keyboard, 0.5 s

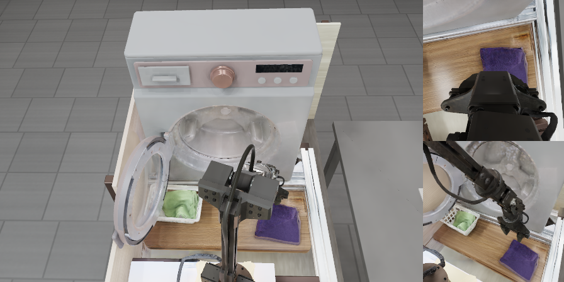R 107 806 432, 13 97 19, 97 -9 -22, 39. Camera 927, -3 80 60, 100 4 0

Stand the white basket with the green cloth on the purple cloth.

> a67 f11 w7 k4 q3 j8 x1
